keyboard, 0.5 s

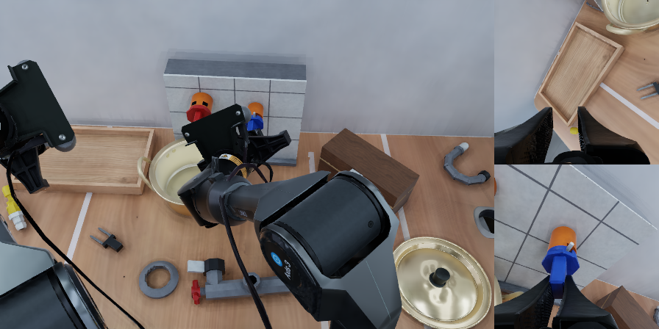R 13 558 531, 30 38 88, 85 -52 -7, 10. L -308 467 437, -3 79 61, 49 54 -69, 25. Camera 702, 0 77 64, 100 0 0

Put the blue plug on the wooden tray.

R> a1 s13 x10
